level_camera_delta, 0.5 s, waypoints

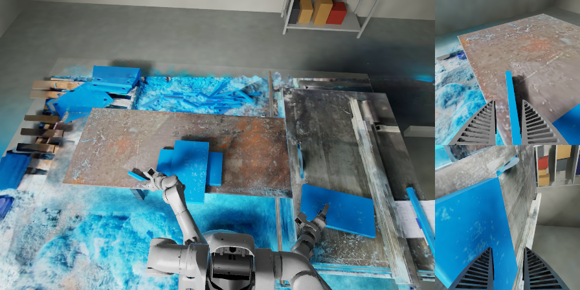R 594 1358 436, 60 41 69, 27 -91 31, 51. L -404 1373 614, -65 66 38, 54 4 84, 42. Camera 1459, 1 85 53, 100 -1 0

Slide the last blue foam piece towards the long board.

R515513499499508501501 L497508510503492497501
